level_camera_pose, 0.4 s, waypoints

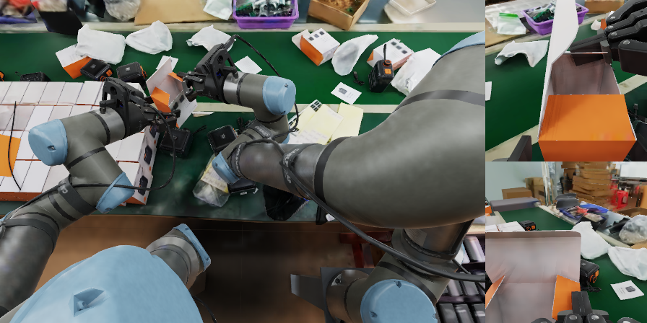R -174 510 476, -81 30 50, 52 0 85, 2. L -221 552 412, 43 57 70, 85 1 -53, 87. Camera 752, -2 92 40, 100 2 0
R457628369419530550552500585002 L445638353543557570585501447087

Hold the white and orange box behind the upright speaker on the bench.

R457628369419530550552500585000 L446639354543557570585501447088
